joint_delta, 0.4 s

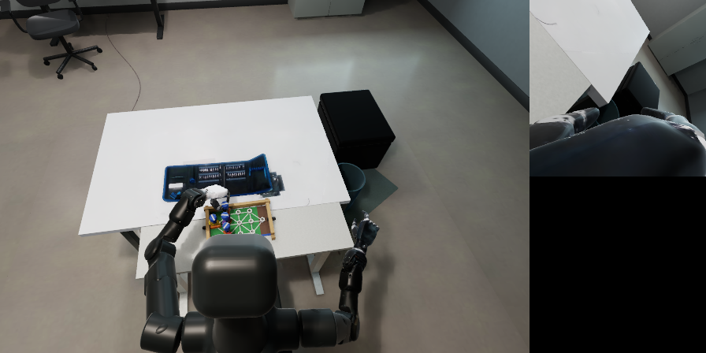R joints -6 -27 -17 2 -37 14 -9, 453 -497 138, 92 14 -36, 37 -55 74, 40, tips -33 83 168, -36 144 179, -33 94 115, -52 94 112, -70 99 108. L joints -56 26 -32 25 32 -4 -52, 539 98 105, -20 -29 -94, 85 -53 -2, 30, tips 3 88 164, 5 142 177, 14 99 111, 32 102 111, 50 107 111. Camera -87 -48 1237, 57 -3 -82, -3 -100 2

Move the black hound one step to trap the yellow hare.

R500500500500500500500505t500501500i500500500 L499500497500500502500493t500500500l500500500
